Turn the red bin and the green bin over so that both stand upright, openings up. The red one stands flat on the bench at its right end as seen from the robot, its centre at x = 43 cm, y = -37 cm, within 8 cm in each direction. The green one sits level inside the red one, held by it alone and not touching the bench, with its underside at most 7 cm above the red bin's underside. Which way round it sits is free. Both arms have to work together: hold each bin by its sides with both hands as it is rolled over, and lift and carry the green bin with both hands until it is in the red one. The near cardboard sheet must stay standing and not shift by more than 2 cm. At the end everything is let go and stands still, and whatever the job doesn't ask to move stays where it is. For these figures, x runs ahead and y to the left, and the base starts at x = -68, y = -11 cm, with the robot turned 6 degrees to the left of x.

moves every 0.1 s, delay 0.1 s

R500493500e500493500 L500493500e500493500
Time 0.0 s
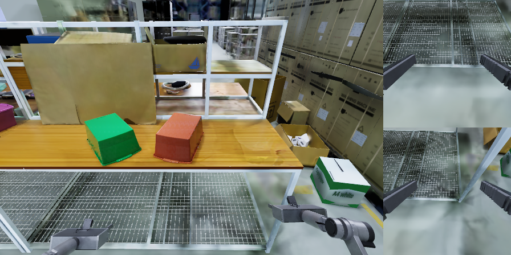C530 R600677380500568573600499500092e605634253 L403689366500567574600500500092e398637237 E500530

R502489498e501486499 L500489498e501486499
R502485498e501482499 L500485498e501482499
R501483498e501482499 L500484499e501482499
R501485498e501484499 L501485499e500484500
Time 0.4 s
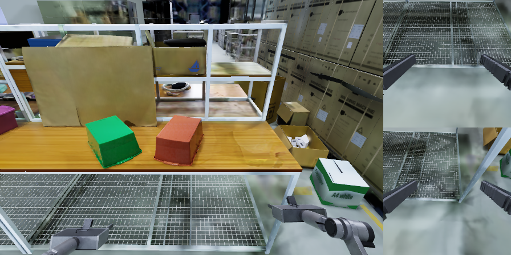C530 R600677380500568573600499500092e605636253 L403689366500567574600500500092e398639237 E500530

R501493499e500491499 L500491500e500491500
R502499499e500497500 L500497500e500497500
R502501498e501499499 Le500499500
R501501498e501499499 Le501499500
